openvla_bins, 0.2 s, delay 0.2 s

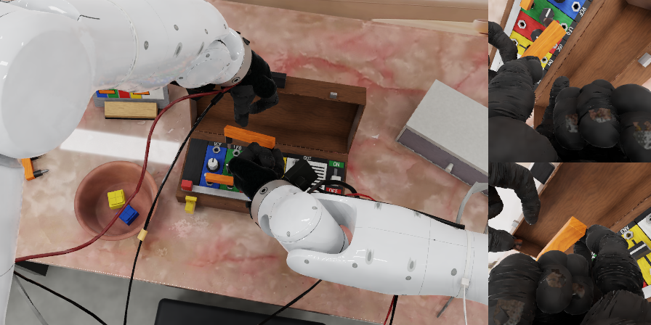R 45 -14 857, 44 -31 84, 89 27 -36, 9, tips 20 -134 193, 12 -158 193, 8 -122 129, 21 -120 123, 31 -118 111. L 5 -83 835, 1 79 62, 45 -55 70, 26, tips -7 123 188, -8 165 191, -1 122 126, 9 123 120, 18 125 101. Camera 957, 0 -38 -93

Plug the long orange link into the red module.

128 128 128 128 128 128 0 128 128 128 128 128 128 128 128 128 128 128 128 128 128 128 129 132 132 126 127 127 76 128 128 128 128 128 128 128 128 128 128 128 128 128 128 128
